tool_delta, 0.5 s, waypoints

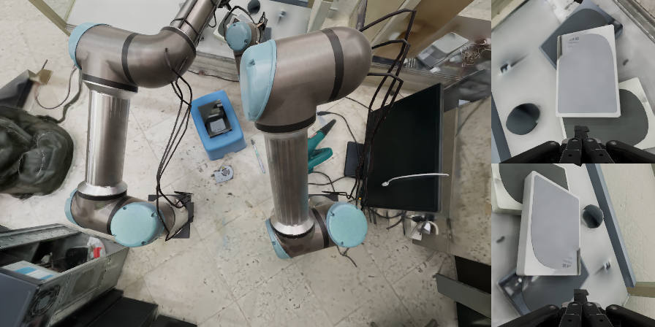R 65 736 682, 29 68 67, 49 -71 51, 0. L -77 737 819, 40 91 8, -64 34 -69, 1. Camera 838, 0 99 16, 100 0 0

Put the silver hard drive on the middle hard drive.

R500502503500500500501 L500500502500500500499
